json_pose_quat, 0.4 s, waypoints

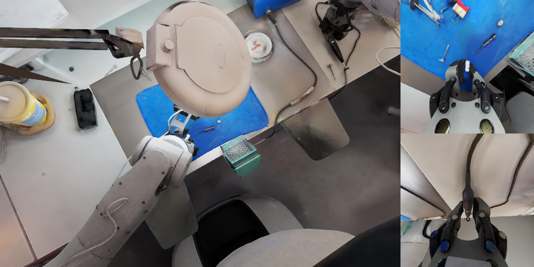R 432 -529 22, -18 1 -98, -10 -99 1, 21. L 369 -14 23, 21 -28 -94, -80 -60 -1, 8. Camera 241 13 829, 15 -9 -98, -49 -87 0
{"right": {"position": [0.432, -0.529, 0.022], "rotation": [0.001, -0.994, 0.050, 0.092], "gripper": 0.021}, "left": {"position": [0.369, -0.014, 0.023], "rotation": [0.077, 0.879, -0.442, 0.159], "gripper": 0.008}}

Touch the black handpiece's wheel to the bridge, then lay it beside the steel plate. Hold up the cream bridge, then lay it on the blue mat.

{"right": {"position": [0.437, -0.528, 0.013], "rotation": [0.005, -0.995, 0.048, 0.087], "gripper": 0.000}, "left": {"position": [0.365, -0.013, 0.013], "rotation": [0.076, 0.879, -0.444, 0.154], "gripper": 0.000}}
